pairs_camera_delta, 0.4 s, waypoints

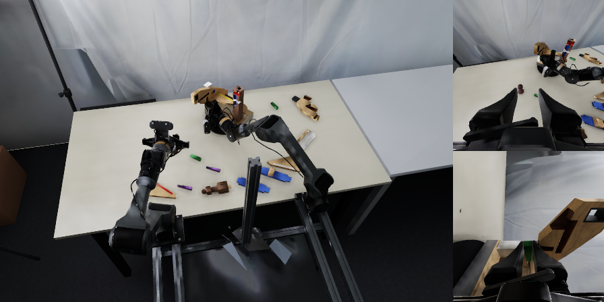R -90 -216 1500, -58 -65 49, -3 -58 -81, 15. L -209 -54 1177, 6 -36 93, 100 8 -3, 37. Camera 1146, 0 -63 -78

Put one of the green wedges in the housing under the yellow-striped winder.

R: position x=-3 y=+0 z=-1 rotation rx=-0.1 ry=+0.1 rz=+0.0 grip=-15 | L: position x=+0 y=+4 z=+4 rotation rx=-1.2 ry=+0.0 rz=-0.4 grip=-1
